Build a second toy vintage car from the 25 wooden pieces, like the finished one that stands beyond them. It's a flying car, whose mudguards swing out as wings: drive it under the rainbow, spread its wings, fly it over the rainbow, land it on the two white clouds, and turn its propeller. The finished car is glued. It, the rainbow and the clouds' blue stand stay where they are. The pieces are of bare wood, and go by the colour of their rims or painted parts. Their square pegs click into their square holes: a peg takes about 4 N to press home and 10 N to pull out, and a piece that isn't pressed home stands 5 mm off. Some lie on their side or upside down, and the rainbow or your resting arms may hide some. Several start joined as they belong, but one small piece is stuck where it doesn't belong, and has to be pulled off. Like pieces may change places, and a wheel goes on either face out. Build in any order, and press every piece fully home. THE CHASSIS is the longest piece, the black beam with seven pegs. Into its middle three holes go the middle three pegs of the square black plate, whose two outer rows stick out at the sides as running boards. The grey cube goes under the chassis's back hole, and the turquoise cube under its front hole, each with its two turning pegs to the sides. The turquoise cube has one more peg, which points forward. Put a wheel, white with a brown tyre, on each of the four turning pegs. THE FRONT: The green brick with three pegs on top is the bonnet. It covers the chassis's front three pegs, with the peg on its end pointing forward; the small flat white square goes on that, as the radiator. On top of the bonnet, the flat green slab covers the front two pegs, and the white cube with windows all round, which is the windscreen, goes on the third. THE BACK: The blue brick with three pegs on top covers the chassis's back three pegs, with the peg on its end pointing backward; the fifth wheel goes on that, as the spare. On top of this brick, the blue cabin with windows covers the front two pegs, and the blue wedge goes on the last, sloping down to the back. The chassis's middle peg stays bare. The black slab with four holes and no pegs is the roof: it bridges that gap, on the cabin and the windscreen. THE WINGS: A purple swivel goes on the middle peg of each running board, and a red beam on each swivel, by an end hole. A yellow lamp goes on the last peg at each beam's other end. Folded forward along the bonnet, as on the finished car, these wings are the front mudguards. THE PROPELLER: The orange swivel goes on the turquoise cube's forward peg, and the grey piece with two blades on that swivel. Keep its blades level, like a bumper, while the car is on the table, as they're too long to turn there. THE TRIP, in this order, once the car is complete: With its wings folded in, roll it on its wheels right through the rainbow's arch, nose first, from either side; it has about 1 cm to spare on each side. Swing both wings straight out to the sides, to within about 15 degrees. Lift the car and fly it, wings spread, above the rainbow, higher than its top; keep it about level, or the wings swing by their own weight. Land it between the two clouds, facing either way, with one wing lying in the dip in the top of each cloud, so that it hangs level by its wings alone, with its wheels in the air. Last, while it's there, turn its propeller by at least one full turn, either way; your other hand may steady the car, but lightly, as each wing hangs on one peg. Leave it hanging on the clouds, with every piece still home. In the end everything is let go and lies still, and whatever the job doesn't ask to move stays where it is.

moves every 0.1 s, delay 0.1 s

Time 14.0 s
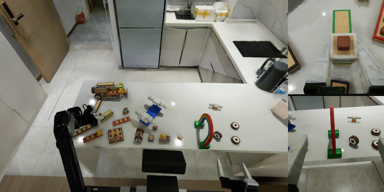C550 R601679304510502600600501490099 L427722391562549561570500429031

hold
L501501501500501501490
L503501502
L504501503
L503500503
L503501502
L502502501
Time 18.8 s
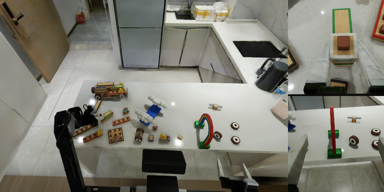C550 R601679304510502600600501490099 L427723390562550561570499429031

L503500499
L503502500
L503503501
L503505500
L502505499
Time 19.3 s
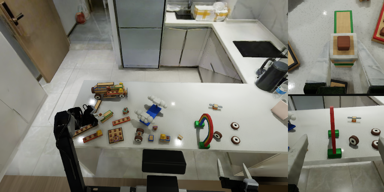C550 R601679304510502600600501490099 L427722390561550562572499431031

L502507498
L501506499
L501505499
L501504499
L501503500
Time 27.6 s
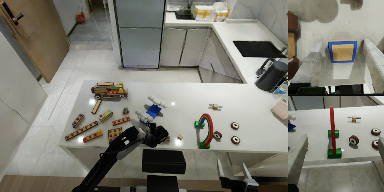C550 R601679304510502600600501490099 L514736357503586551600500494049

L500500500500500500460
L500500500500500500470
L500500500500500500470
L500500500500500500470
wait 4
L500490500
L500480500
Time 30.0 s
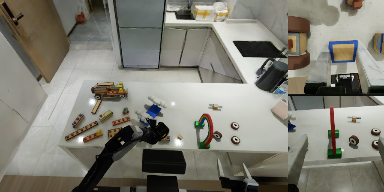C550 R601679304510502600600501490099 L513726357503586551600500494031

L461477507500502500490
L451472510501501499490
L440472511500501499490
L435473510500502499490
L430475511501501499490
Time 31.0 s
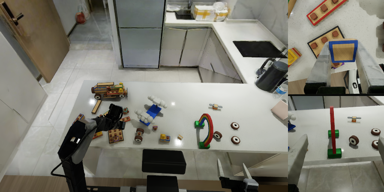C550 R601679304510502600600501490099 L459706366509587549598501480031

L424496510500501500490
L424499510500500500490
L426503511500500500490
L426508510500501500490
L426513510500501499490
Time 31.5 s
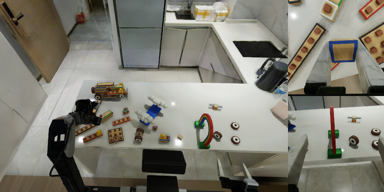C550 R601679304510502600600501490099 L425705372513586549596501472031

L426514510500500499490
L428518510499501500490
L431520510499501500490
L442522508500500500490
L452522507500500500490
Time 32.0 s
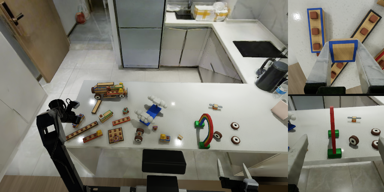C550 R601679304510502600600501490099 L395712377516587547595501467031

L472522504
L487522503
L497514501
L499505501
hold
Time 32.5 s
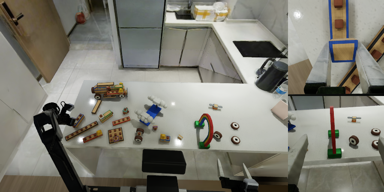C550 R601679304510502600600501490099 L382722379516587546595500468031

hold
hold
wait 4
L499503502501501500490
L499506504
L499507502
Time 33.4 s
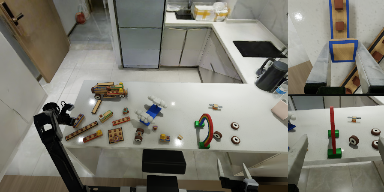C550 R601679304510502600600501490099 L382722380516586548594501467031

L500507500
L500503500
hold
hold
hold
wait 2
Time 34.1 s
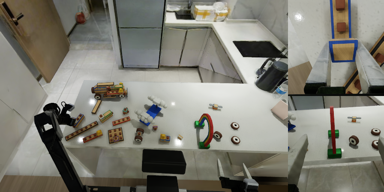C550 R601679304510502600600501490099 L382723381516586548594501467031

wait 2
L499501500
L498502501500499499490
L499503501
L499503500
L499502500
L499502500
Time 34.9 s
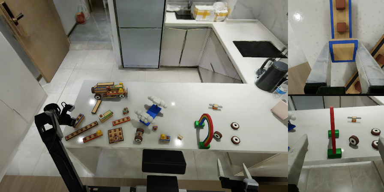C550 R601679304510502600600501490099 L382725381516586548594500467031

L499502500
L499502501
L500502501
L500502501
L500502500
L500502500
L500503500
L500502500
L499502500
L500502500
L500503500
L500502500
L500502500
L500502500
L500502500
L500502500
L500502500
L499502500
L499502500
L500502500
L500502500
L500502500
L500502500
L500502500
L500502500
L500502500
L500502500
L500498500
L500494500
L500495497
L500496495500501501490
L500497496
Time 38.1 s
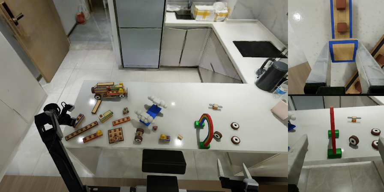C550 R601679304510502600600501490099 L381725381517586547594500467031

L500497498
L499497499
L499497499
L499497499
L499497499
L499497499
L499497499
L499497500
L500498500
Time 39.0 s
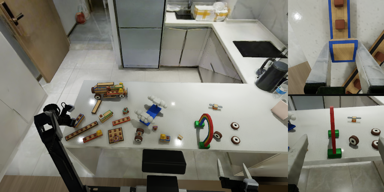C550 R601679304510502600600501490099 L382725380517587547594500466031

hold
hold
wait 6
L500502500
L500504501500499498490
L500504502
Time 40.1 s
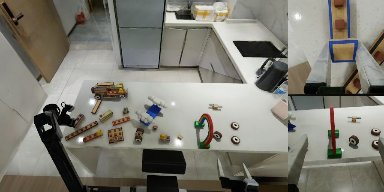C550 R601679304510502600600501490099 L382724380517586547594500467031

L499503502
L500503502
L500503502
L500504503
L500504503
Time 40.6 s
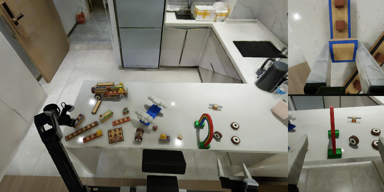C550 R601679304510502600600501490099 L382725380517586547594499467031

L499504503
L500504502
L500502501
L501501499500500501490
hold
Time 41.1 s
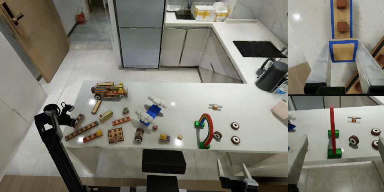C550 R601679304510502600600501490099 L381726381517586548595499467031

hold
hold
hold
L501506498499500499490
L501512496497499499490
L503519492495499498490
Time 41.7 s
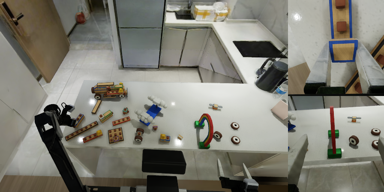C550 R601679304510502600600501490099 L382726380517586548595499467031

L505526488493499497490
L505529486492499496490
L506529484490499496490
L506529485490499496490
L506528485491499496490
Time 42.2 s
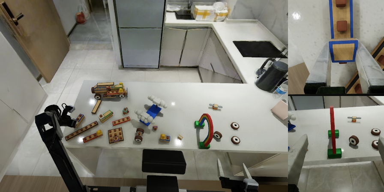C550 R601679304510502600600501490099 L382728380517586547595499468031

L504518491494500498490
L501508496498500499490
L500502500500500500490
L498495503502500501490
L499496502
L499499501
hold
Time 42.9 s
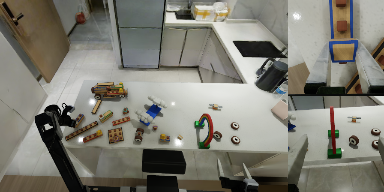C550 R601679304510502600600501490099 L381727380517586548595499468031

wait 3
L499499501500500500526
L499499501500500500526
L500500500500500500521
hold
hold
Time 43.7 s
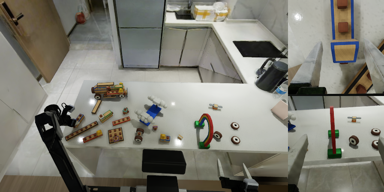C550 R601679304510502600600501490099 L381727381516586548595500468055

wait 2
L499488492
L496476485
L514468485500508500500
L533469487500515500500
L557480492499520499500
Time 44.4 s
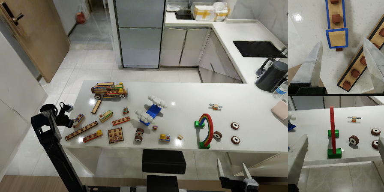C550 R601679304510502600600501490099 L382720377518586547593501464055

L570489495499523499500
L576495494498524499500
L576497493498523499500
L576497492499521499500
L576498492499521499500
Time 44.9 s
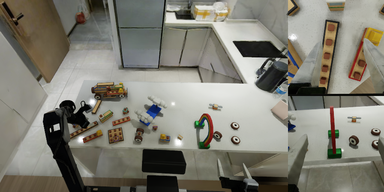C550 R601679304510502600600501490099 L413714373534587536573500432055

L575499492500521500500
L575500493500520500500
L575501492500519500500
L574502492500518500500
L574503491500518500500
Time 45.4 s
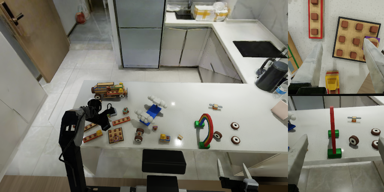C550 R601679304510502600600501490099 L451713368545587522545499411055

L574505492500517500500
L574506492500517500500
L574506492501517500500
L573506492501516501500
L572507491500515501500
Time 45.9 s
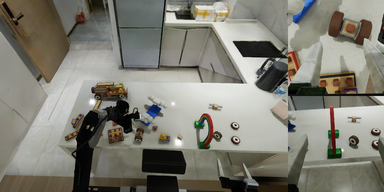C550 R601679304510502600600501490099 L490714362550586508515500401055

L568507492500514500500
L565507493500513500500
L557507494500511500500
L552507494501510500500
L537505496501507501500
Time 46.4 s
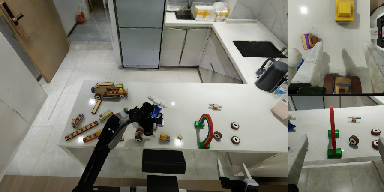C550 R601679304510502600600501490099 L521717357551586497493500400055

L527504497500504500500
L513502499
L504502501
hold
L500502500
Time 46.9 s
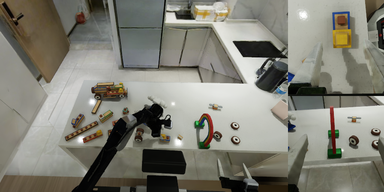C550 R601679304510502600600501490099 L530718356550586494488501401055

L499503500
L499503500
L499502500
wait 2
L503513500
L507524500
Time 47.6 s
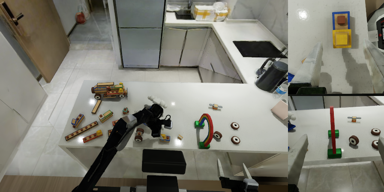C550 R601679304510502600600501490099 L530718356550586494488500401055

L508529498
L507527497
L505514497
L503504499
hold
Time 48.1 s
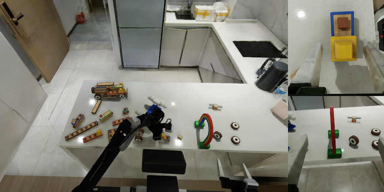C550 R601679304510502600600501490099 L533729356550586493488499401055

L502499500
L502498500
L502498500
L501498500
hold
hold
L502499500
L502499500
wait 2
L501499500501500501460
L501499500501500501460
L501499500500500500460
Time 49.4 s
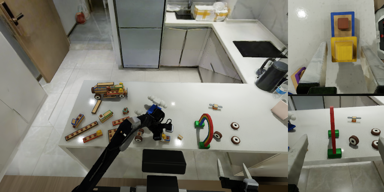C550 R601679304510502600600501490099 L533729356549587494488500401036

L500499500500500500470
L500499500500500500470
L500500500500500500470
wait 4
L500490500
L500480500
L501472501
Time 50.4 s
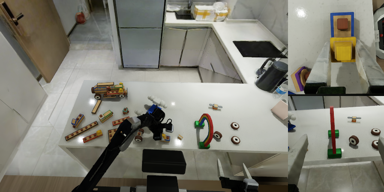C550 R601679304510502600600501490099 L533728355549587494488500401030

L502469501
L502480501
L501491501
hold
hold
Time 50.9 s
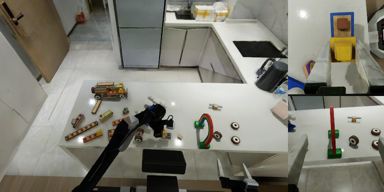C550 R601679304510502600600501490099 L533718356550587495488501401030

hold
R494495503498496502482 L499494496494496499490
R488489506495492505482 L499487493489491499490
R479483512491486507490 L499476490484486497490
R471480517488482508500 L499468488481482496490
R467485519486481507500 L498463487479479496490
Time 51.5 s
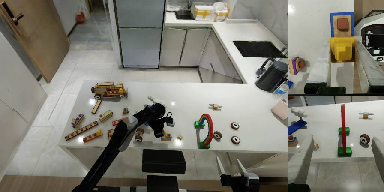C550 R595675307496511599600509503081 L533713351551585486505481402030

R468489519485482505500 L498459486477478495490
R462497520483482502500 L497459485477478495490
R454501521482480501500 L496460486477478496490
R436510519481473497500 L497462485478479495490
R435515521481474494500 L497464485478480495490
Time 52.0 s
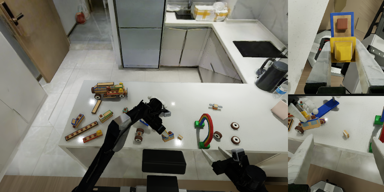C550 R576673317463536586593521532081 L532695344563573476540442429030

R434517520484476492500 L497469487482483496490
R437516521488478492500 L497474490485486497490
R444511519493481493500 L498480492489490497490
R454507520496486494500 L498485495492493498490
R466501516499489497500 L499492498496496498490
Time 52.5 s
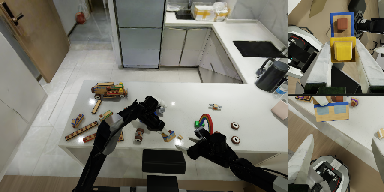C550 R550680327442557558579521557081 L531683338572564474552425460030

R475498513500492498500 L499496500
R487499507500497499500
R494498503 L500498501
R498500500 L500497501
L500498501
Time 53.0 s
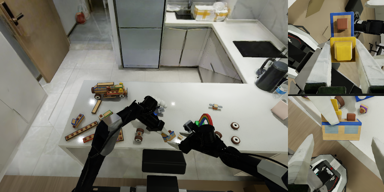C550 R539679332438559551573519566081 L530681337574563474553423465030

L500498501
L500497501
L500497501
L500498500
L500498500
L500497501
L500497501
L500498500
hold
L500498501
L500497501
L500498500
L500498501
L500498501
L500498501
L500498500
L500498500
L500498501
L500497501
L500498500
hold
R493508506 L500498500
R486516512499501501500 L500498501
R485521512 L500498501
R487519509 L500498501
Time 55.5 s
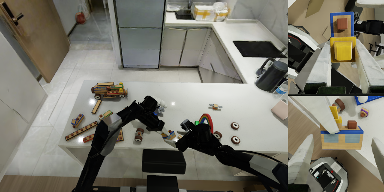C550 R536681335438558552573520565081 L530681337574562474553423465030

R493509505
R498503501
R500500500
hold
hold
R500499500501500500460
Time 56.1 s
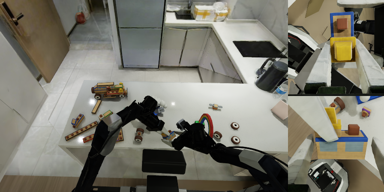C550 R533686338438559551573520565081 L530681337574562474553423465030

R500499500501500500460
R500500499500499500460
R501501499500500499460
R501501500500500500460
R501501500500500500460
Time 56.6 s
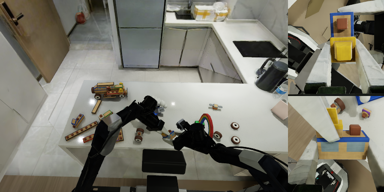C550 R533686338438559552573520565063 L530681338574562474552423465030

hold
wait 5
R504510494497499497490 L499495504502499499490
R507520489494499494490 L498491509504498498490
R510529484491498492490 L497487513505497497490
R512537480488498490490 L495484517506496496490
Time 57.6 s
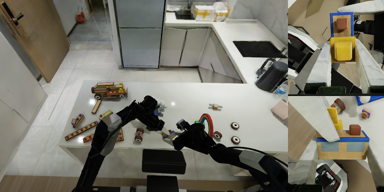C550 R533686338438559552573520566063 L530681337574562474552422465030

R515546475486498488490 L494481522508495495490
R519555471483498485490 L493477526510494494490
R516551472484497486490 L495475522510496494490
R506525486492498493490 L498487511505498498490
R505521488494498495490 L498494511504497499490
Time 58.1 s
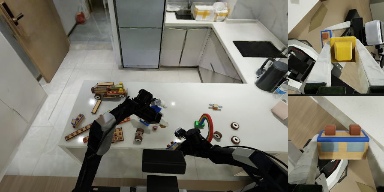C550 R539703328447577537574520564063 L528671346580558486548423459030

R507525486493498494490 L497496513503497498490
R505517491495499496490 L498499509
R501506497 L499502504
R494480508507501506490 L499509495496502504490
R490459517515503513490 L499515487491505507490
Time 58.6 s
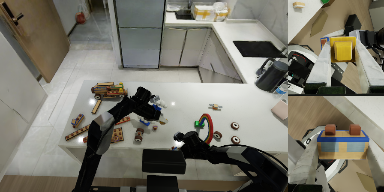C550 R541711324452582530574521563063 L528669349582556490547423457030

R491465514512502511490 L500514491493503505490
R496485506505501505490 L502511497497501503490
L501506499
L501504500
R499499502 L501504499
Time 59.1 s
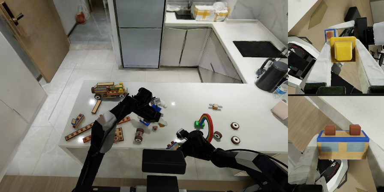C550 R539701328444572541573520565063 L527672346579559483550423461031

R499498502 L501504499
L501505499
L501505499
L501505499
L501505499
L501505499
L500504500
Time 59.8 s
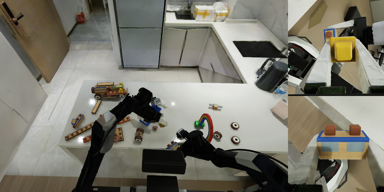C550 R539701328444572541573520565063 L527672346579559483550423461031

L500502500
L500502500
L500502500
L500502500
L500502500
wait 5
L490506509505501501490
L479512517511502502490
L463521529516501505490
L453526536520502507490
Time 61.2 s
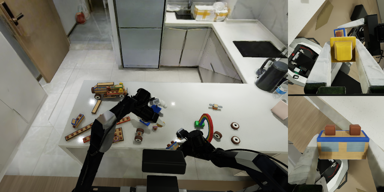C550 R538700329444572541573520565063 L525675348577562484549427453031

L449531539521503508490
L448536539520504509490
L448539538518505511490
L449541538517506512490
L451545537515507512490
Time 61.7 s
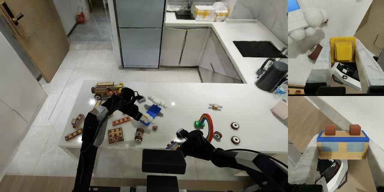C550 R538700329444572541573520565063 L499693369566575506550463422031

L452547536514507512490
L454547534512507512490
L457545531510506512490
L464541527507506510490
L469536524506505508490
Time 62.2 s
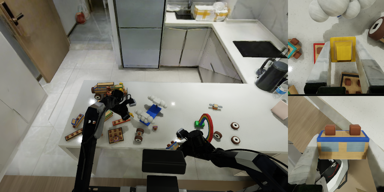C550 R538700329444572541573520565063 L478715386550585516541493409031

L481529516504502505490
L491525508
L498514503
L499504501
hold
